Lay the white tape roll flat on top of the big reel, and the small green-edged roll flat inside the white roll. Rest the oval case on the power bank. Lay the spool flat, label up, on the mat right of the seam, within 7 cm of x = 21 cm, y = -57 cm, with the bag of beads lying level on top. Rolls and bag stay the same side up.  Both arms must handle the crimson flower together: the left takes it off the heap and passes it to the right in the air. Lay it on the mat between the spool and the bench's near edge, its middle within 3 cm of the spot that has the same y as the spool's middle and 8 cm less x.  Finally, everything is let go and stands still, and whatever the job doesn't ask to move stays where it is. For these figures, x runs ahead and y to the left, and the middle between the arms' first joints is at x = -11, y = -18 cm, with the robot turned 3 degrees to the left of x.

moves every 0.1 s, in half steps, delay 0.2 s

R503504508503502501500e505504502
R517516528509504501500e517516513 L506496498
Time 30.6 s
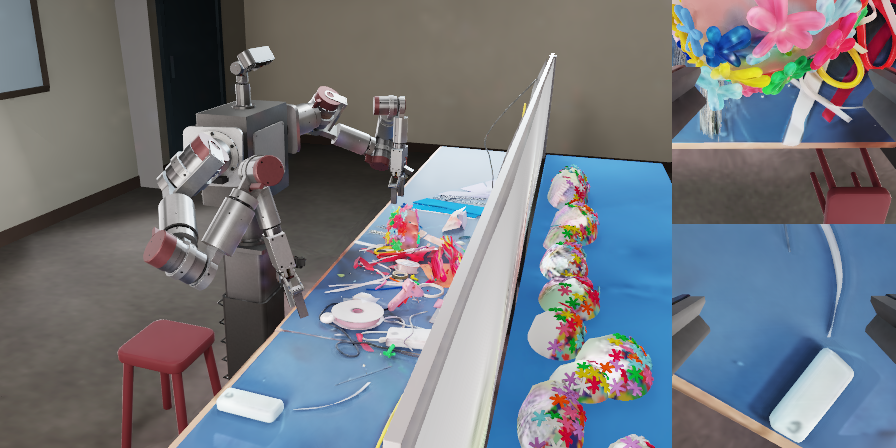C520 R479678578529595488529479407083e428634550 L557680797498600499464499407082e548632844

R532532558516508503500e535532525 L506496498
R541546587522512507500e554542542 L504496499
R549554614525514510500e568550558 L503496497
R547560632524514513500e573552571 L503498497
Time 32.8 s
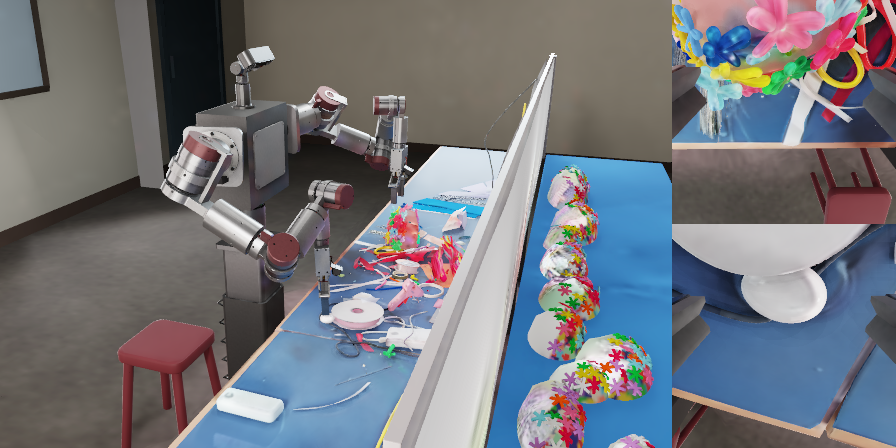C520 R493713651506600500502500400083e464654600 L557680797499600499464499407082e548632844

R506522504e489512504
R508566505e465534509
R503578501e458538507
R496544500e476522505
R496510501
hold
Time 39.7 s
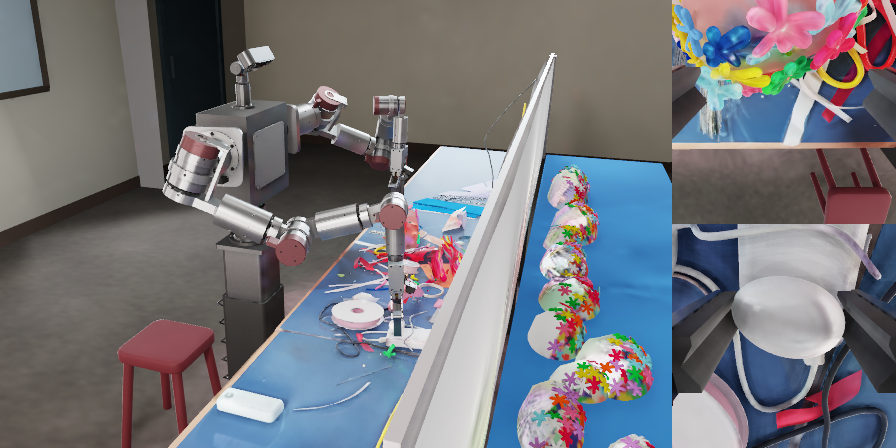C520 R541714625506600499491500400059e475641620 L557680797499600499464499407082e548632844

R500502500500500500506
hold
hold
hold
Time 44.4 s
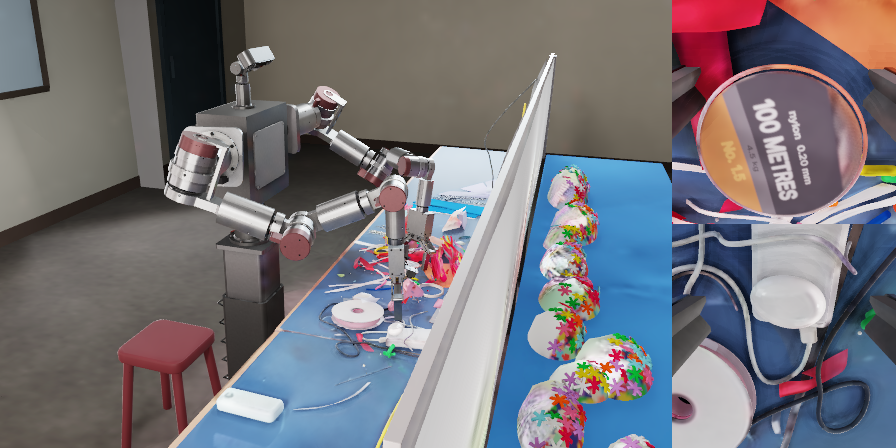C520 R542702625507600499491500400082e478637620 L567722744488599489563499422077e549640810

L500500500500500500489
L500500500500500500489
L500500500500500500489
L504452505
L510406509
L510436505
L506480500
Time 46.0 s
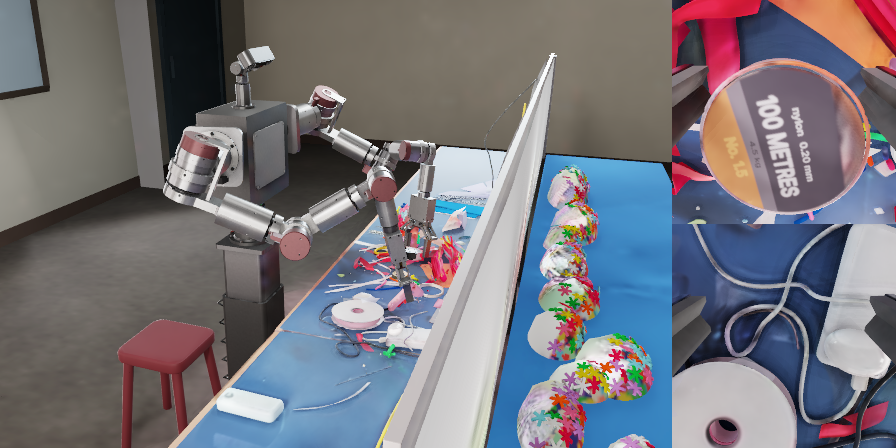C520 R551693659536593509525500403082e472645626 L569710744489599489562498422076e551635809

R411460731513438472500e465534532
R401468688514448480500e470526524
R428484610509468490500e481516513
R468496542503488497500e492506507
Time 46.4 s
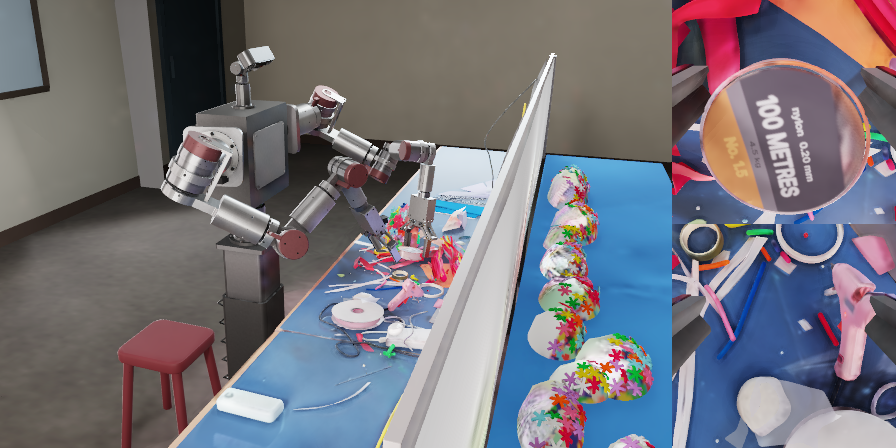C520 R535686701544583534561500421082e466651631 L569710744489599489562498422076e551635809

R493500509
hold
hold
hold
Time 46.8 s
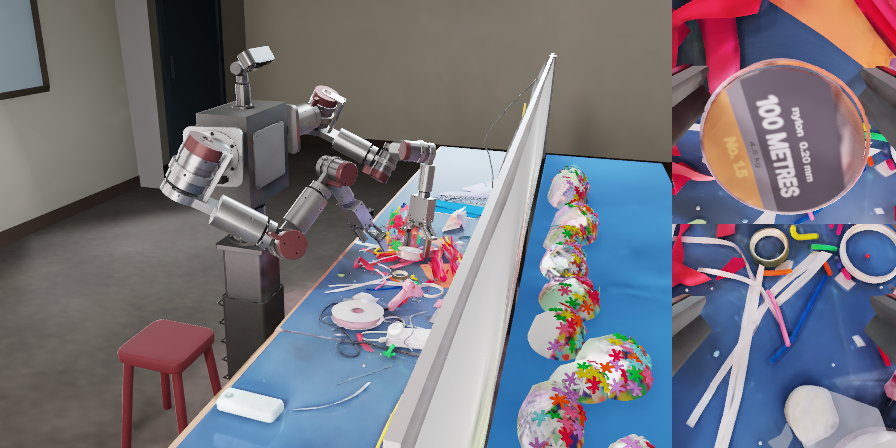C520 R533685704544582536563500423082e465653632 L569710744489599489562498422076e551634807

L489490483e501496485
L464462439502500499490e501482440
L435428394508502497490e495462389
L415402374510504492490e485440356
L409390380512506485490e470428355
L422402410510506481490e464432379
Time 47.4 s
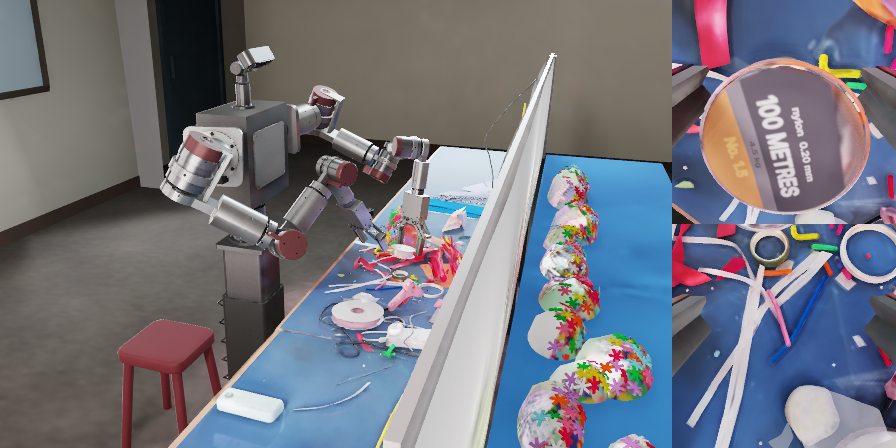C520 R533685704544582536563500423082e465653633 L557699727491599495564502423076e549629792

L448434445505504485490e470454424
L479472478502502493490e486480469
L496492495
hold
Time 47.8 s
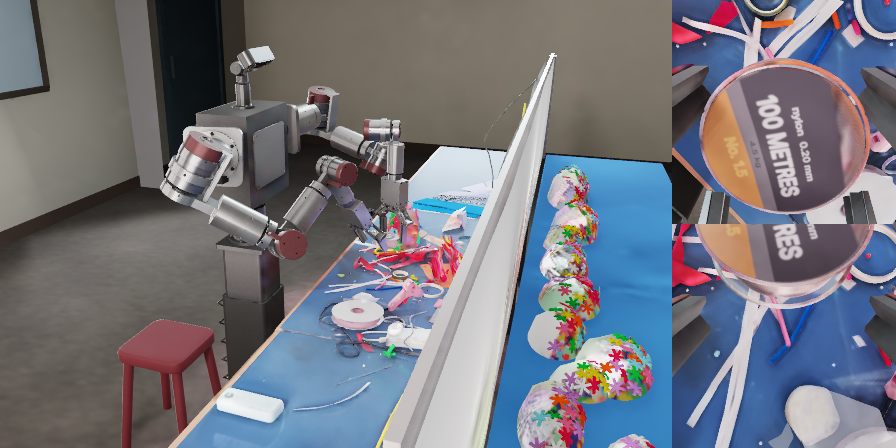C520 R533685704544582536563500423082e465653633 L546684714500600499562499422076e545619774

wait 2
L490500491e495498491
L474500476e485496478
L471498472e482494475
L482498485e491496486
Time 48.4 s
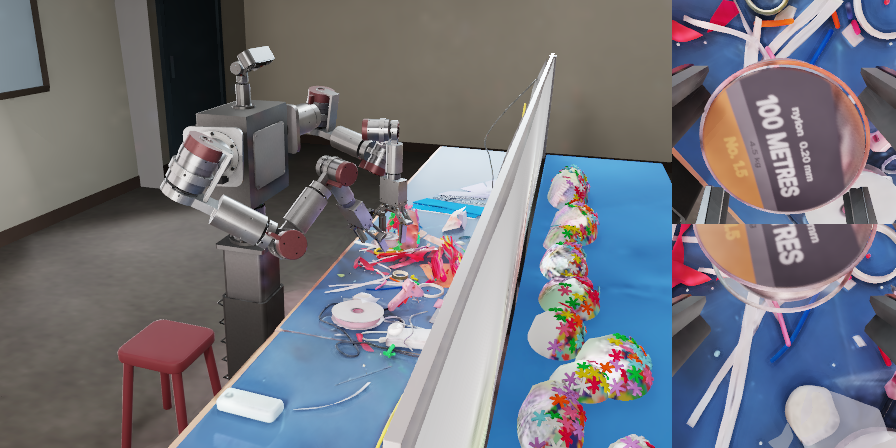C520 R533685704544582536563500423082e465653633 L543685713500600501563501422076e544619772

L494498496
hold
hold
hold
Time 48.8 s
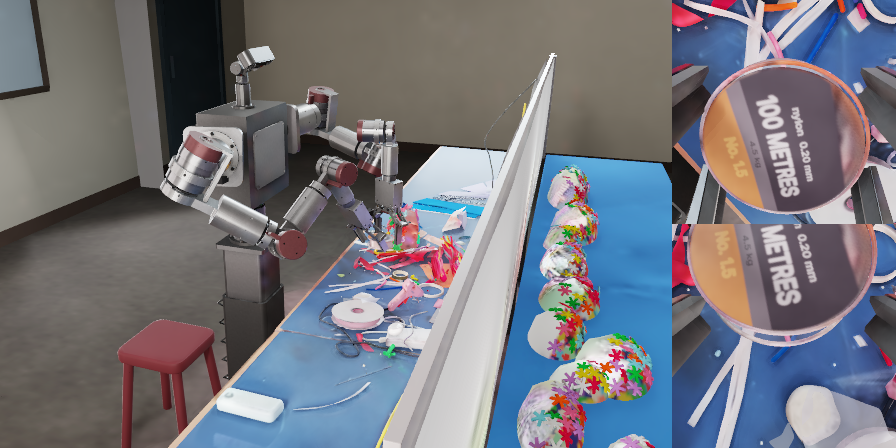C520 R532685704544582536564500423082e465653633 L542685712500600501563501422076e542618770

L499500496e499498498
L497496491e495494493
L497494491e495494491
L498496494e496496495
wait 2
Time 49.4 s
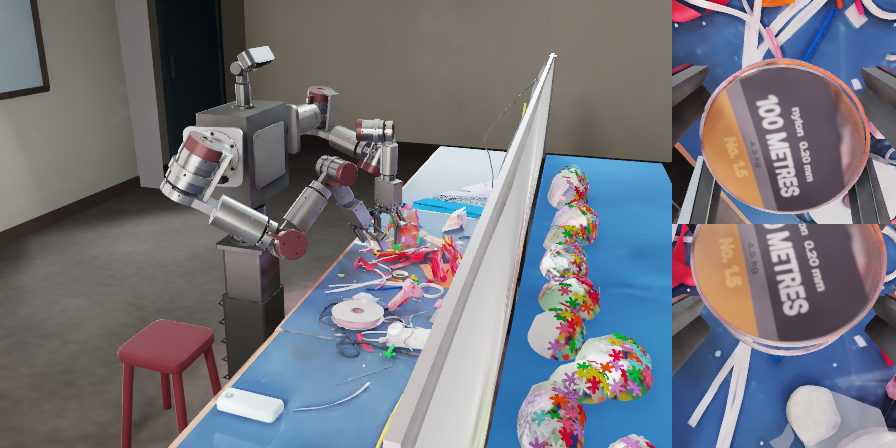C520 R532685704544582536564500423082e465653633 L541684711500600501563501422076e541617769

hold
hold
R500500500500500500483
R500500500500500500483
R502500499500500500485
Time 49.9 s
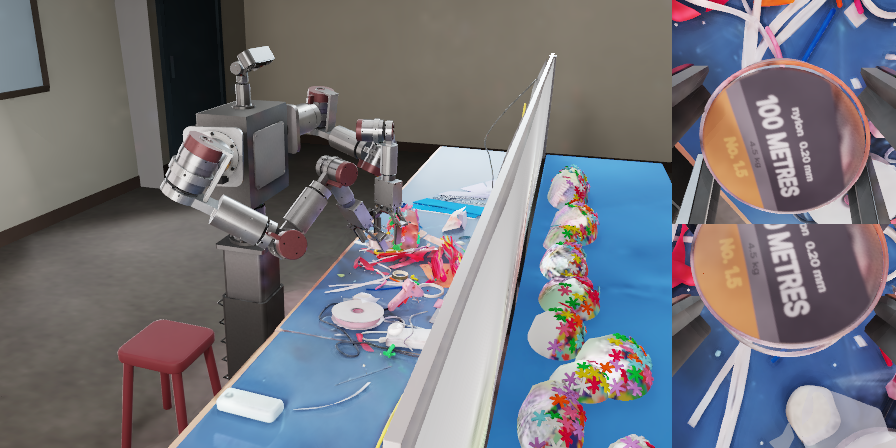C520 R532685704544582536564500423081e465653633 L541684711500600501563501423076e541617769

R502500499500500500486
R500500500500500500486
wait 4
L500502500500500500514
L500500500500500500507
L500500500500500500505
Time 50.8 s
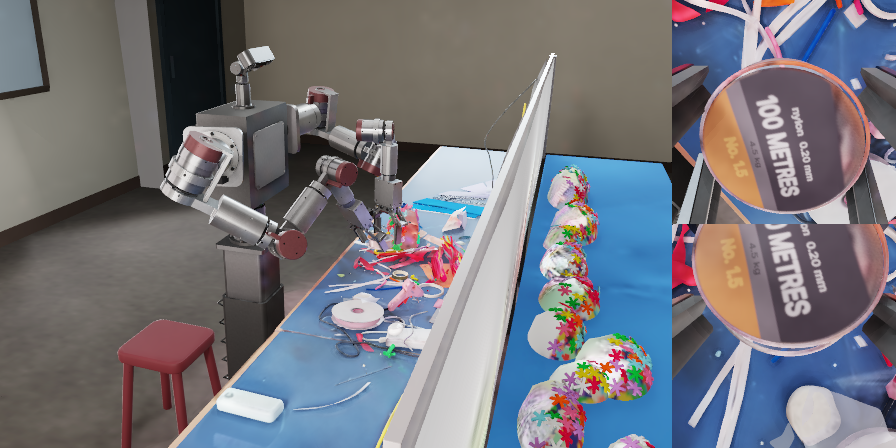C520 R532685704544582536564500423080e465653633 L541684711500600501563501423078e541617769

hold
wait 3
L516462513
L531424525
L526414548500500500485
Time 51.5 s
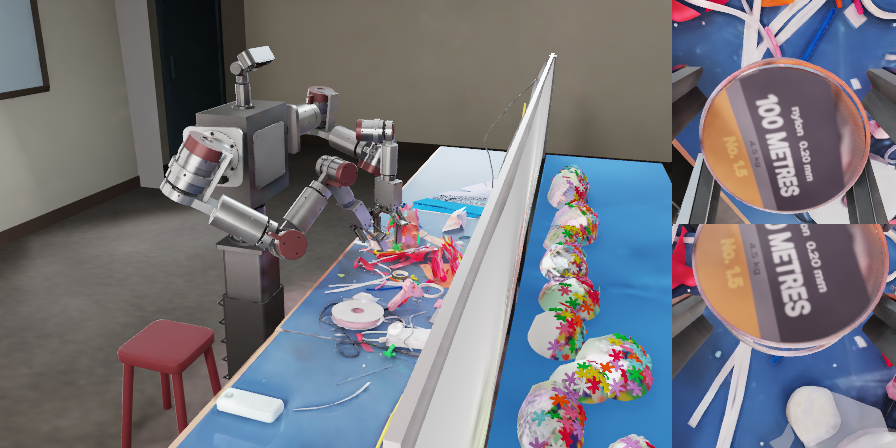C520 R533685704544582536564500423080e465653633 L541681711500600500563501422081e543616770

L514422567500500500485
L509458541499500498489
L505488513
hold
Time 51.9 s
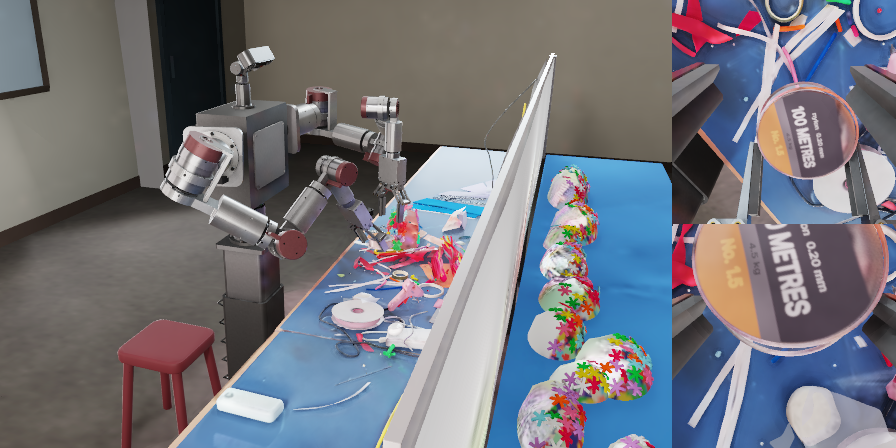C520 R533685704544582536564500423080e465653633 L546666721501600500563500422066e547610774

hold
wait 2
R498504494e499502498
R492514479502498506490e491510488
R485524459507498512490e483520477
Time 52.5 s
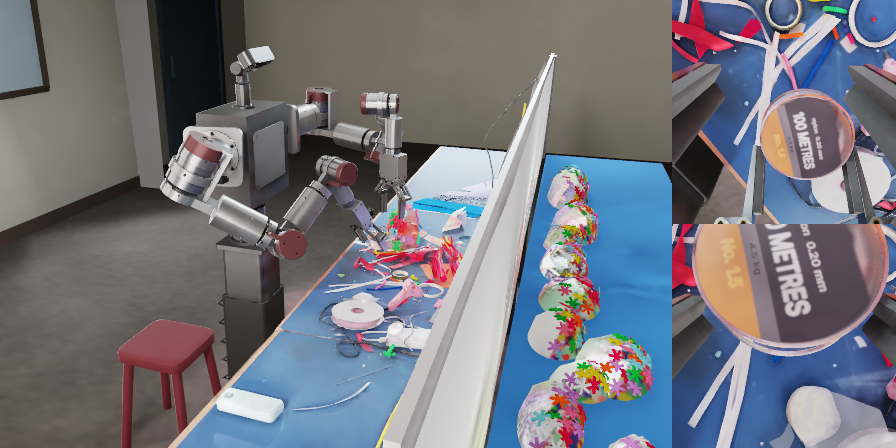C520 R532685704544582536564500423080e464654631 L546666721501600500562499422066e548610774

R478536436511498517490e473530463
R469546411512496521490e464538449
R462550391514496520490e452542439
R456550369517498517490e439544429
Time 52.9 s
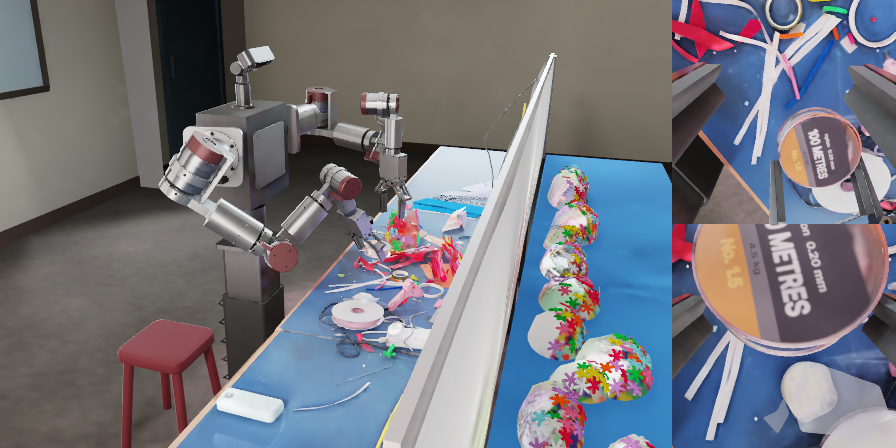C520 R527692690532583545566515426080e457660623 L546666721501600500562499422066e548610774

R449550350515498512490e426544421
R439546335513498506490e418538417
R432536322509500501490e411530414
R426528316503500497490e406518413
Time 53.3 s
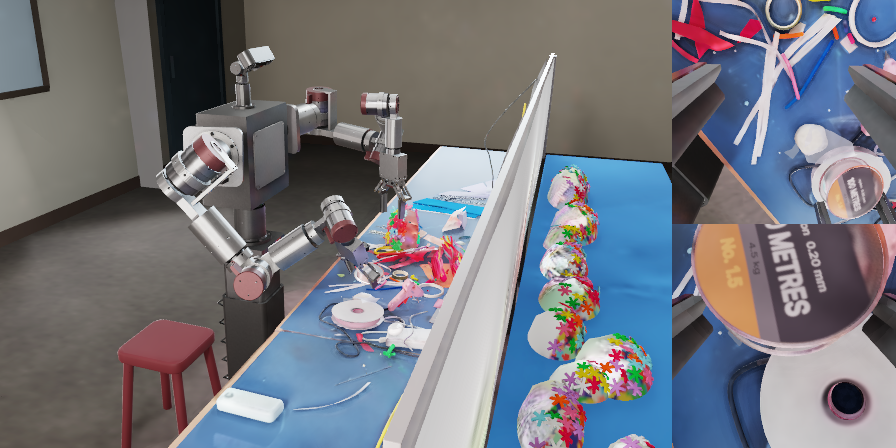C520 R518700663526580555568525431080e445666610 L546666721501600500562499422066e548610774

R414518314499498492490e402508413
R410506320493498488490e400498415
R409496335486496486490e406488424
R414488353483492487490e417480431
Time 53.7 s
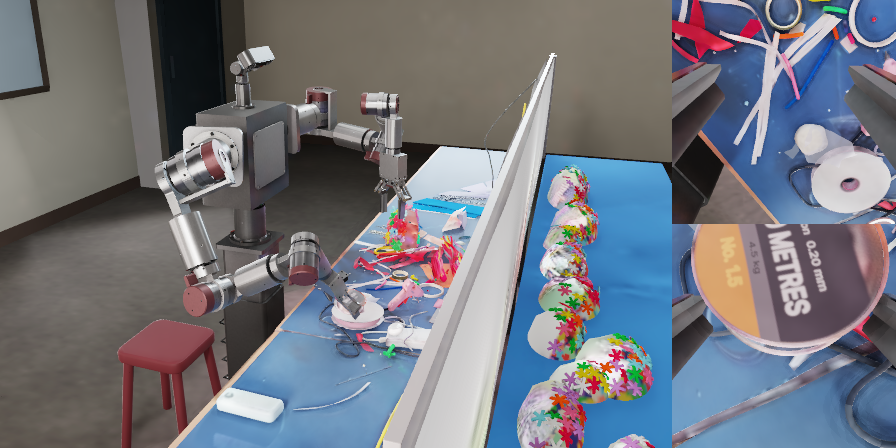C520 R502702626530578556572520433080e427669593 L546666721501600500562499422066e548610774

R423482379483492489490e431476440
R437480404484492491490e442476453
R451482431486492492490e457480465
R470488460492496496490e475488479
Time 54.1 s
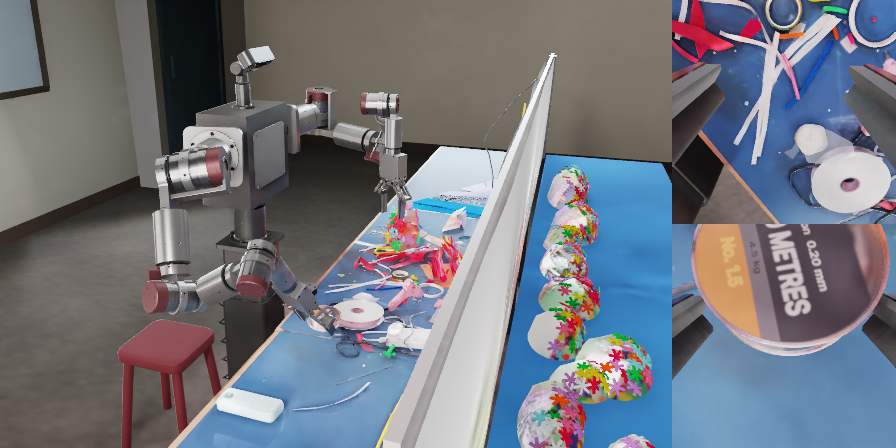C520 R486698599535581548578503438080e412665581 L546666721501600500562499422066e548610774

R486496484e491494493
R497500497
hold
hold
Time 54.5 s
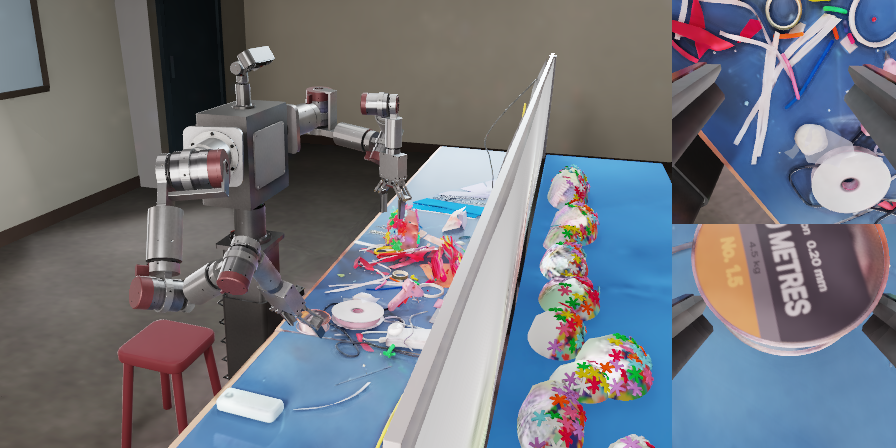C520 R483697595535581546579501438080e408663578 L546666721501600500562499422066e548610774

hold
R500512500
R500524500
R500530500
R498530501
R498528501e481500505
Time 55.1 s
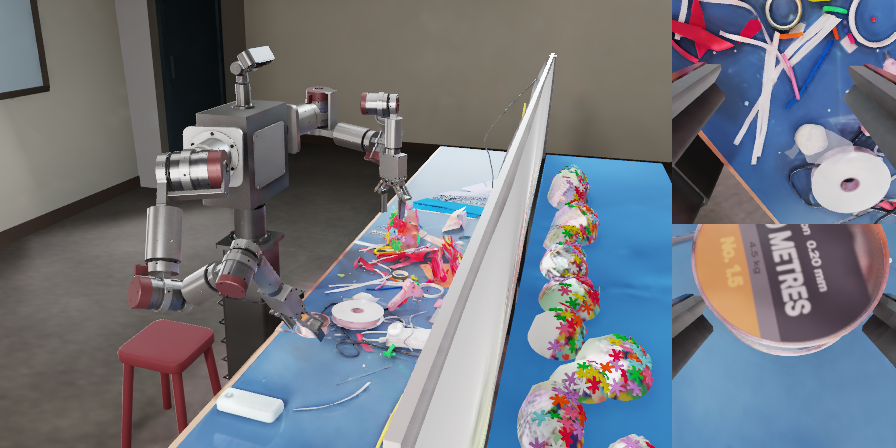C520 R483700595535582546579500439080e407664579 L546666721501600500562499422066e548610774

R498530501e481500505
R497530499
R498528501
R498528501
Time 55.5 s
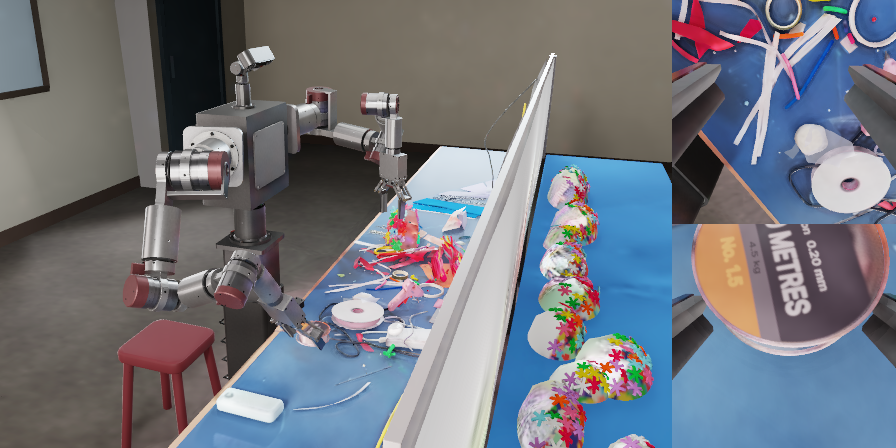C520 R483707594535582546579501438080e403664581 L546666721501600500562499422066e548610774

R498528501500500500490
R500530500
R499530503
R499528503
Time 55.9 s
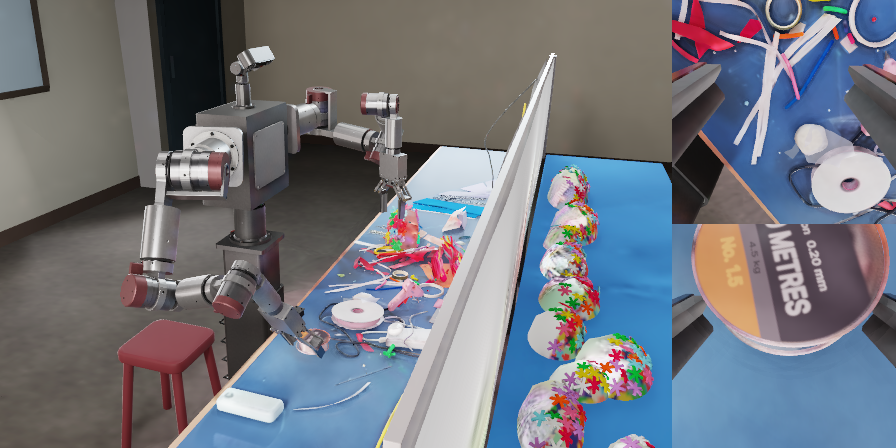C520 R483712594535582546579500439080e402665582 L546666721501600500562499422066e548610774

R498528501
R500530500
R500528500
R499520503
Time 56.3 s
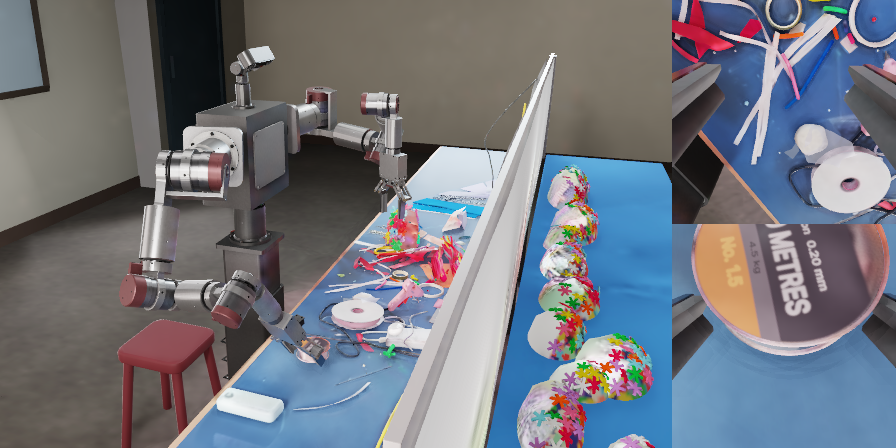C520 R483718594535582546579500439080e401666584 L546666721501600500562499422066e548610774

R499516503
R500510500498498501514
hold
hold
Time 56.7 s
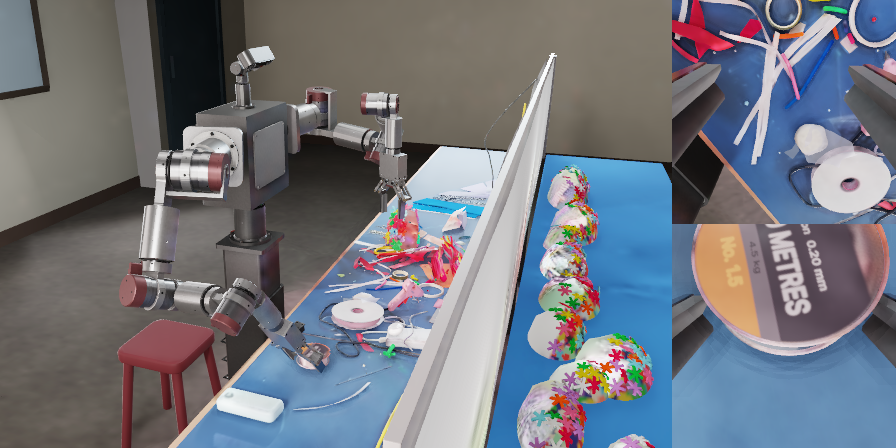C520 R483722595535582546579501439081e400666585 L546666721501600500562499422066e548610774

hold
hold
hold
R485458482
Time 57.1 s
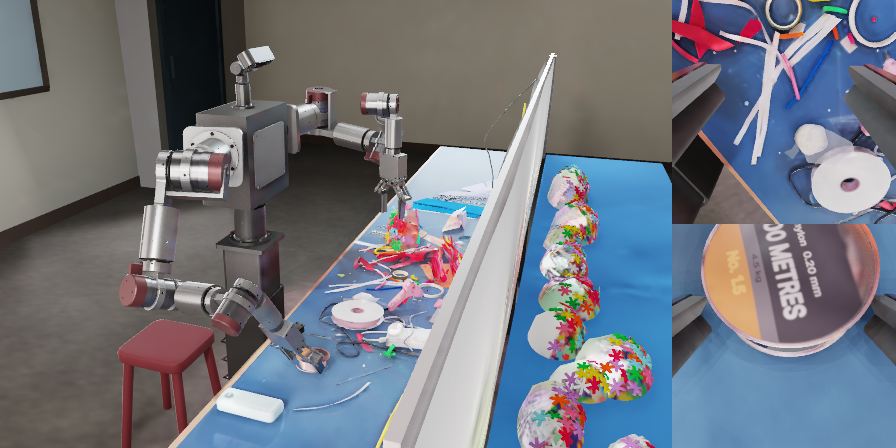C520 R482721595535582546579501439082e400665583 L546666721501600500562499422066e548610774

R472416465
R496406501494498502492
R523416551489498506492
R535416570487494505494
R538416569485492506500
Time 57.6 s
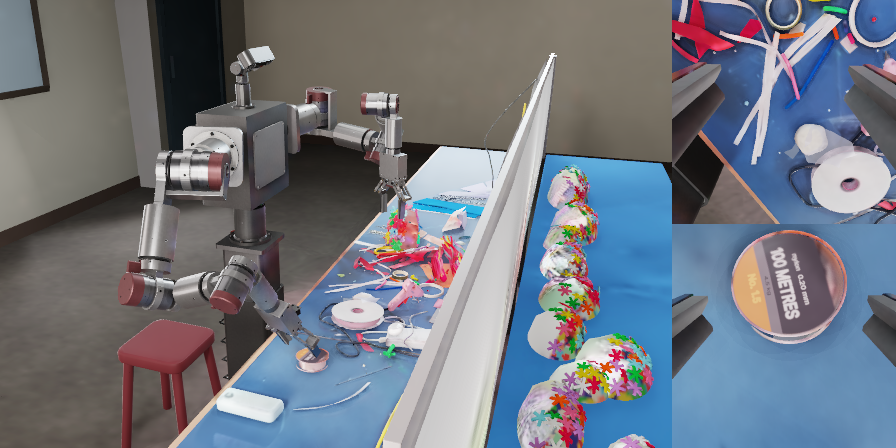C520 R482705597532584544579502439076e407664579 L546666721501600500562499422066e548610774

R540414568485492506500
R542412568486492503500e647460482
R529444538491494499500e585466481
R511482507497496497500
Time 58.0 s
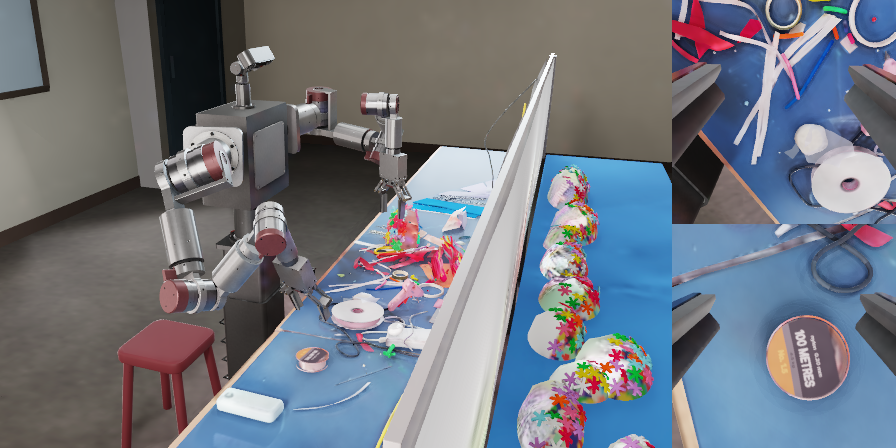C520 R489687613525590536581501442075e429661578 L546666721501600500562499422066e548610774

hold
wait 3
R510502511503500501500e509502507
R536508546510502505500e528508530
R566518593518506508500e550514560
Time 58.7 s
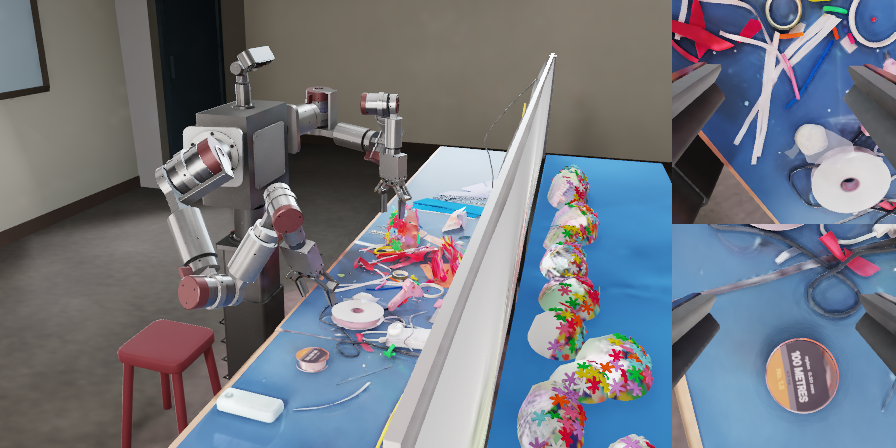C520 R490686613524590536582501442075e438660579 L546666721501600500562499422066e548610774

R587526636519504512500e569514588
R592534668514500514500e581506611
R589540689506498515500e586494628
R577544696493494511500e580480635
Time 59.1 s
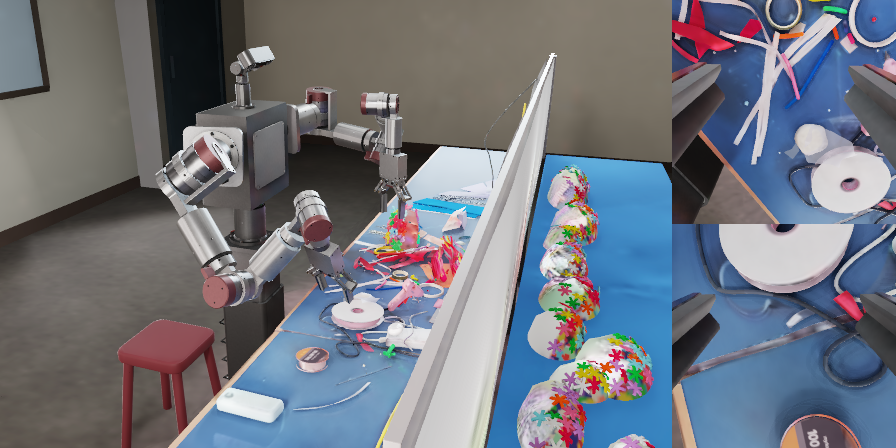C520 R508694643516588545578516440075e451660597 L546666721501600500562499422066e548610774

R559544687482488504500e570468636
R544538661473486497500e555460627
R531530625469486492500e538458609
R524518587474488488500e524464583
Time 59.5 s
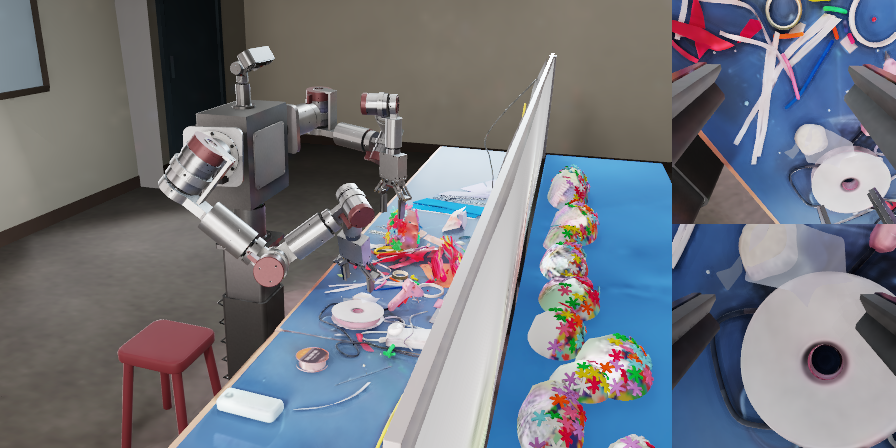C520 R520704677511594532582510443075e463656620 L546666721501600500562499422066e548610774

R517508551484492491500e512478549
R508502521494498496500e506490521
R502498506
hold
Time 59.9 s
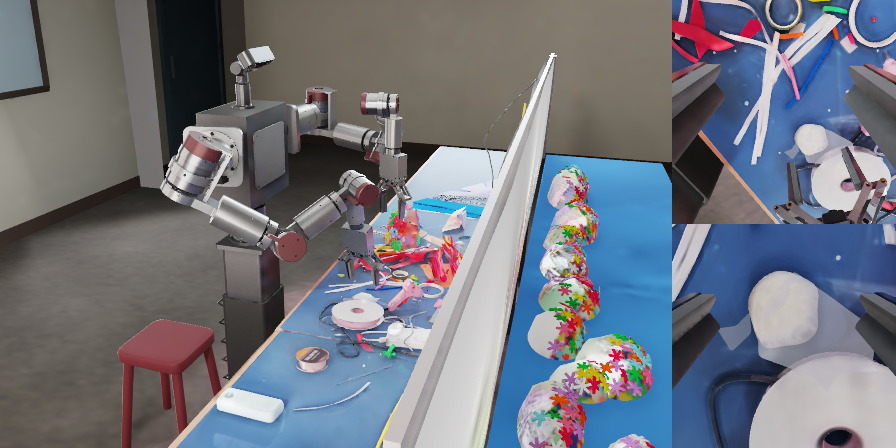C520 R522706686514596523584500446075e466651631 L546666721501600500562499422066e548610774

hold
hold
R504532505e486510507
R503594509e458532520
R494608507e451536522
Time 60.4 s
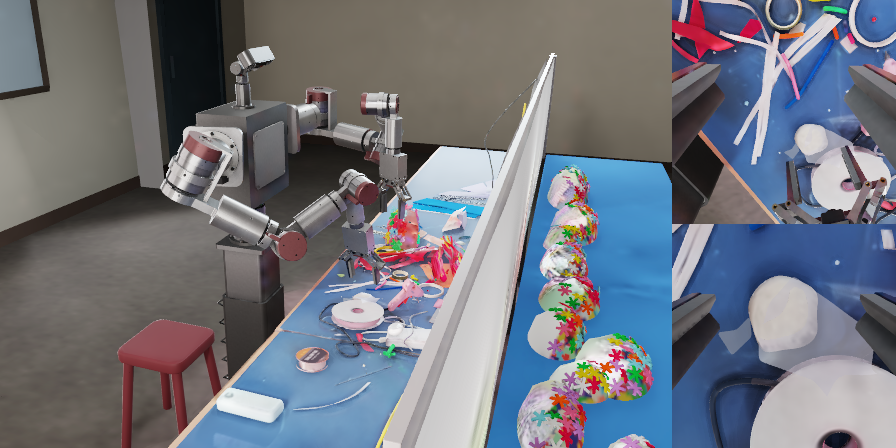C520 R524708686515596523584500445075e465653632 L546666721501600500562499422066e548610774

R486564503e471520513
R491516503
hold
hold
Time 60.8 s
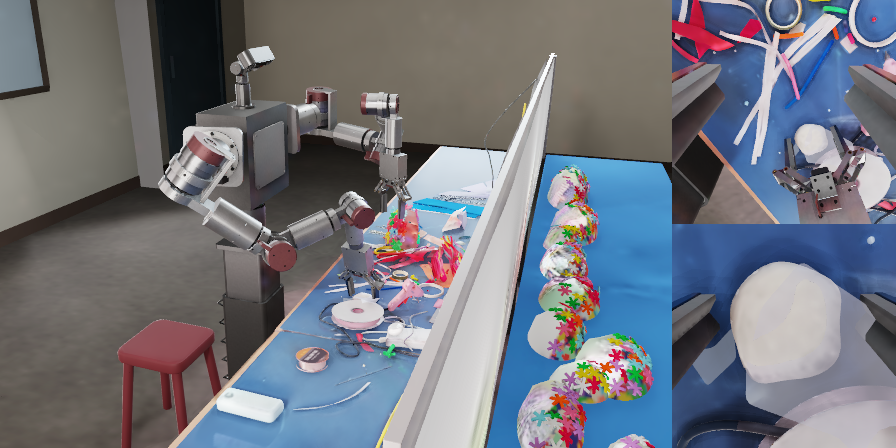C520 R522722687514596523584501445075e459657634 L546666721501600500562499422066e548610774

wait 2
R500502500
hold
R500504500
R499506498
R499506498e510498488
R500506500e512496485
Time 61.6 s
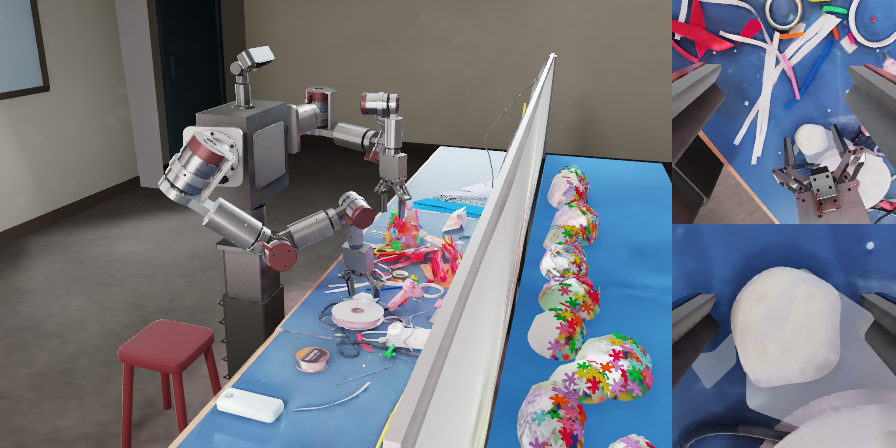C520 R523722687515596523584500445075e459657634 L546666721501600500562499422066e548610774

R503506497
R501504497
hold
R502504499
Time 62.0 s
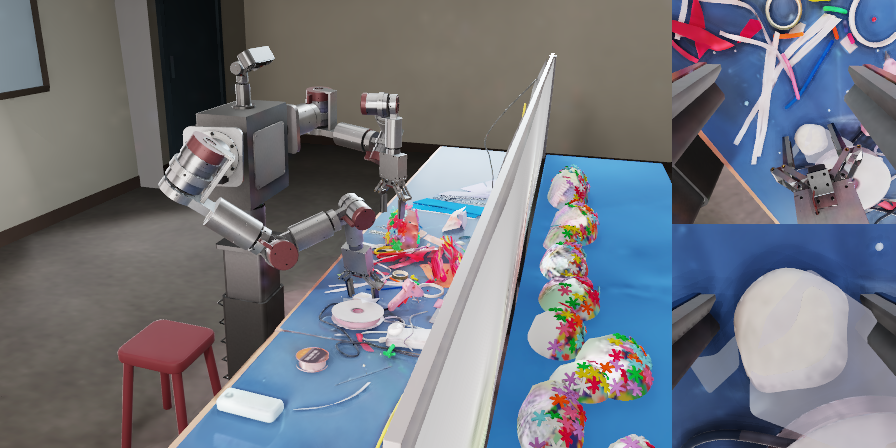C520 R522723688515596524584500446075e460657633 L546666721501600500562499422066e548610774

R500506500
R500500500
R500500500
hold
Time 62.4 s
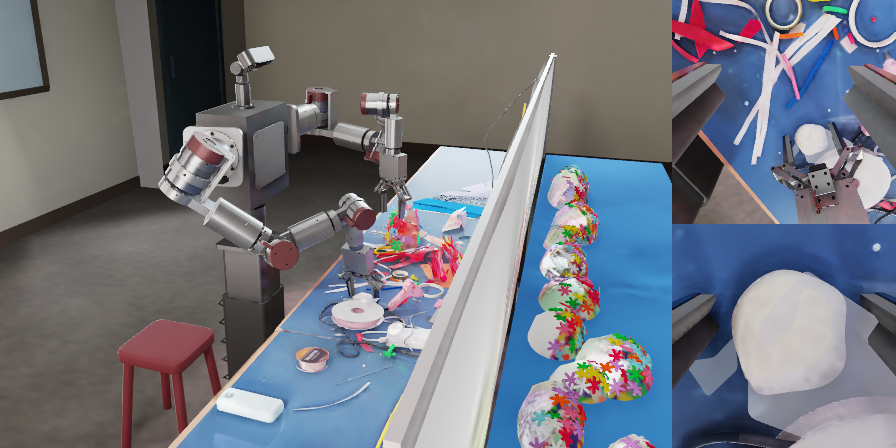C520 R523723688515596524584501445075e460657633 L546666721501600500562499422066e548610774

hold
R500498500
R500494500
R500496500500500500490
R500498500500500500490
R500498500500500500486
R500498500500500500491
R500498500500500500477e508498488
R500500500500500500480e507498489
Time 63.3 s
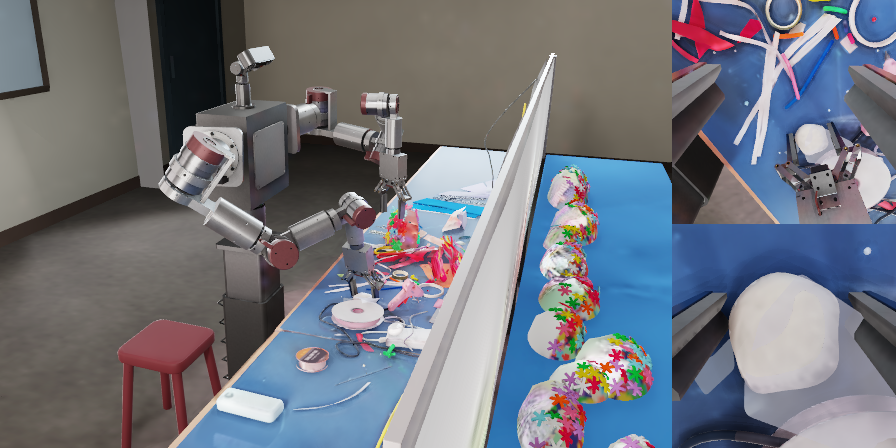C520 R524722687516596523583500445063e460656632 L546666721501600500562499422066e548610774

R501502497500500500484
R497502499500500500485
R497502499500500500485
hold
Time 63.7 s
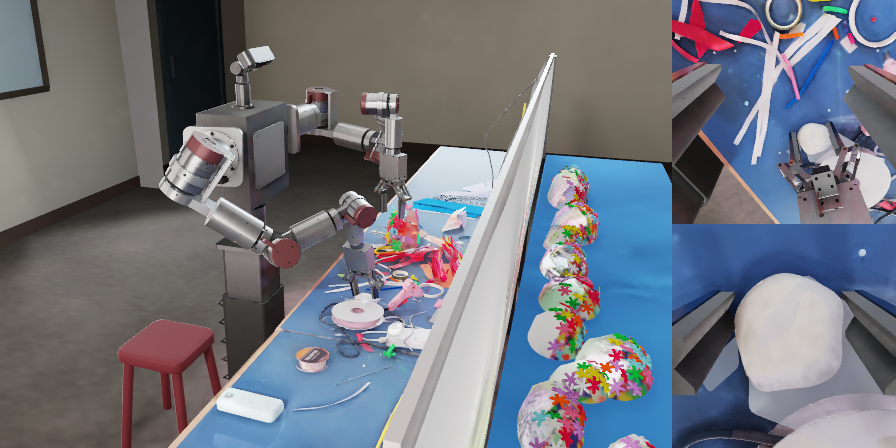C520 R524722687516596523584499445058e461656631 L546666721501600500562499422066e548610774

R498454501
R498408501
R493396470502510499490
R478408440500520500490
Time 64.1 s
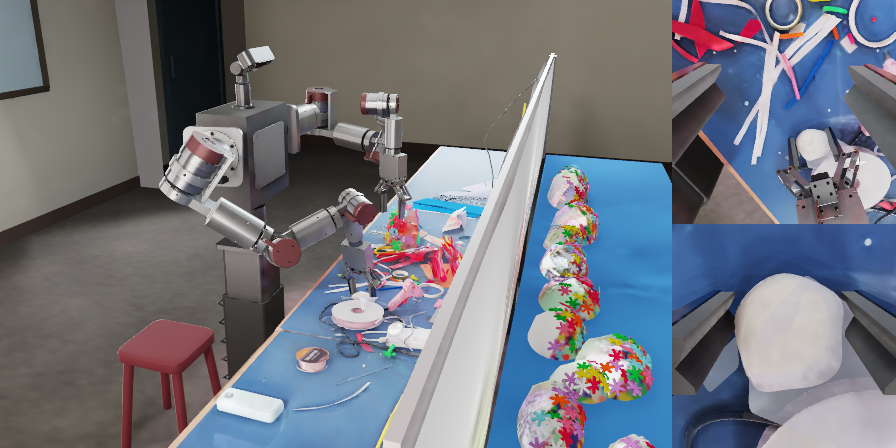C520 R523714687515596523584500445058e462655630 L546666721501600500562499422066e548610774

R472418425499522498490
R473420427499522498490
R472418423500524500490
R472418425501522497490
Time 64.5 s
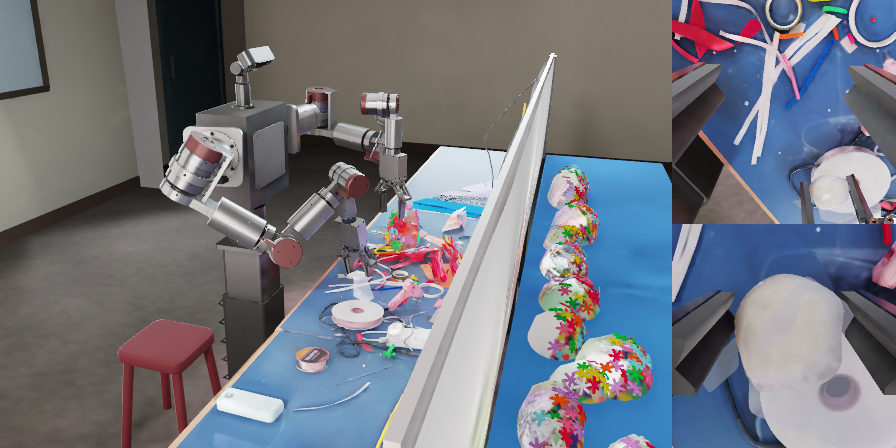C520 R516693672519596520573500431058e466652626 L546666721501600500562499422066e548610774

R487454458499512498490
R500486487
hold
hold
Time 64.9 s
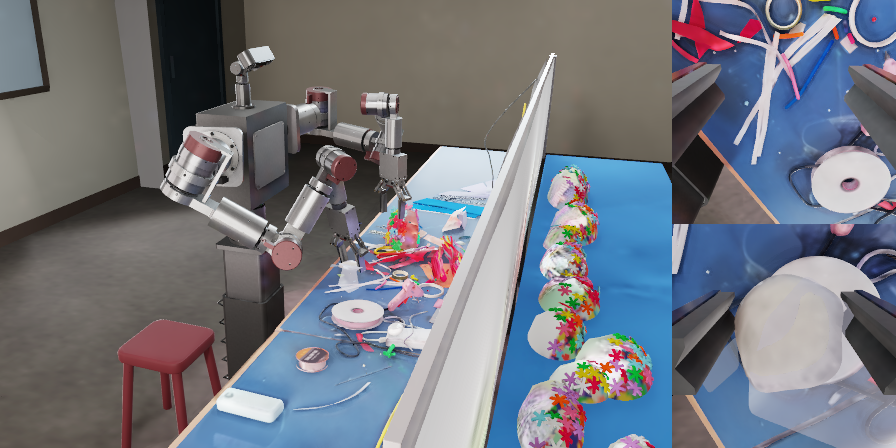C520 R513685665521596519567500426058e468651623 L546666721501600500562499422066e548610774

hold
R500504494502502499490e497504492
R501514474504506500490e490514472
R501530446507510502490e478526446
R498544420507514502490e462536420
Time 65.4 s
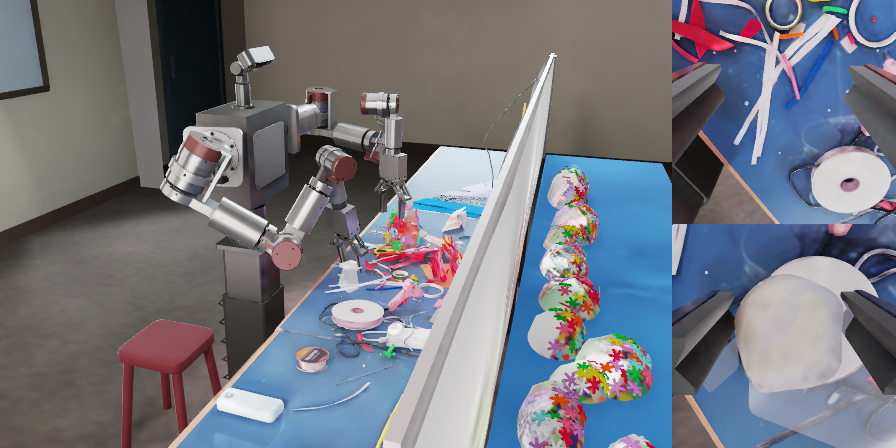C520 R513686663521596520566501425058e466653619 L546666721501600500562499422066e548610774

R490552397507518502490e446540401
R480556375507520502490e428538386
R464556362504520500490e409532376
R450550359500518500490e399518375
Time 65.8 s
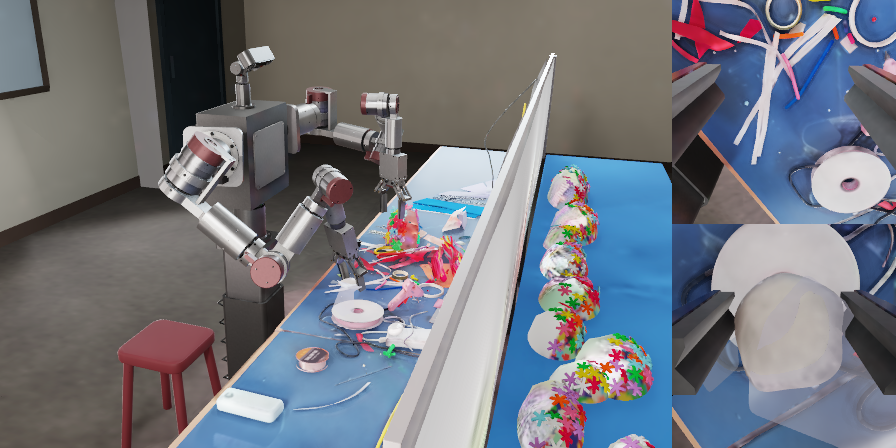C520 R512695644524594523558506418058e456659602 L546666721501600500562499422066e548610774

R437540359496514501490e392502380
R427530365492512503490e389486385
R423520384491510503490e395474400
R425510402490506502490e402464413
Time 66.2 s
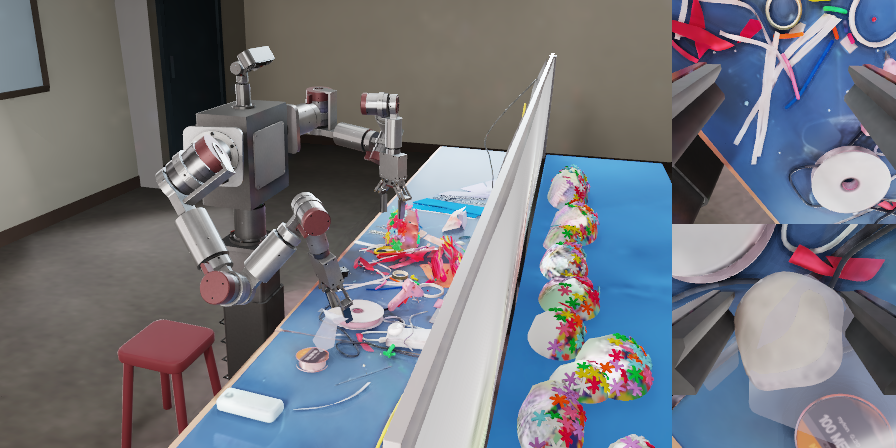C520 R501703617526594520548505413058e436660579 L546666721501600500562499422066e548610774

R433504422492502503490e417462431
R448502445493500505490e440466452
R466500466e464478471
R486500486e483490489
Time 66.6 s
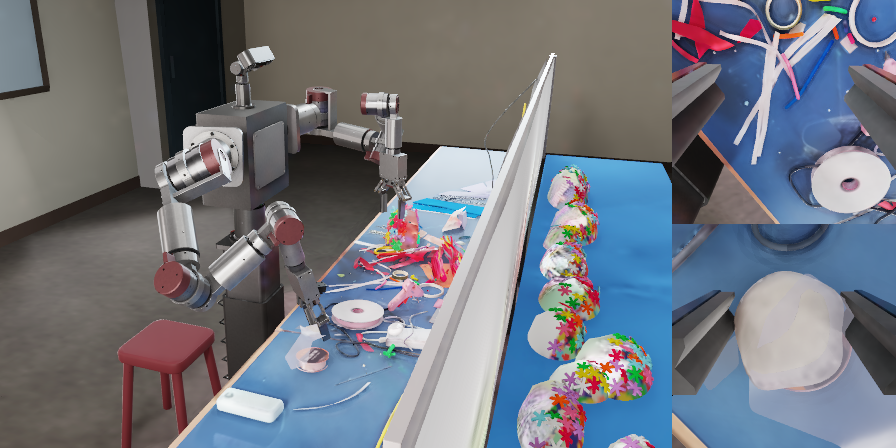C520 R488704601525596515546501411058e421655564 L546666721501600500562499422066e548610774

R497502497
hold
hold
hold
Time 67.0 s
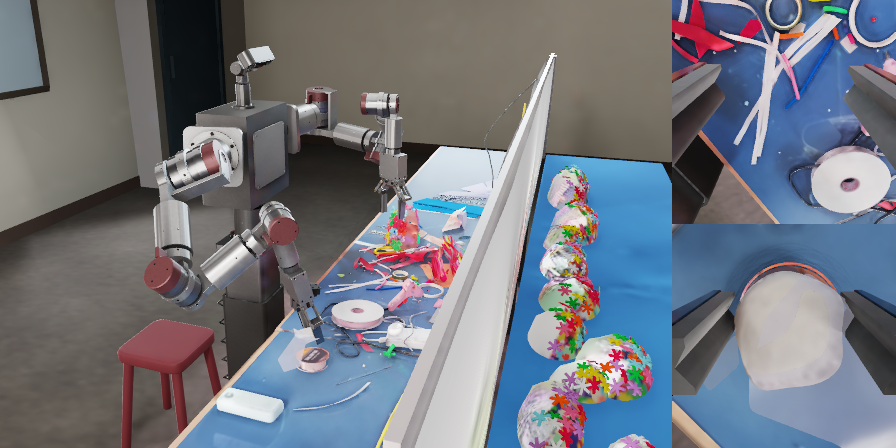C520 R486703599525596514546501411058e417653562 L546666721501600500562499422066e548610774

R500512500
R500524500
R497530499
R497530499
R497530499
R496530501500502500490
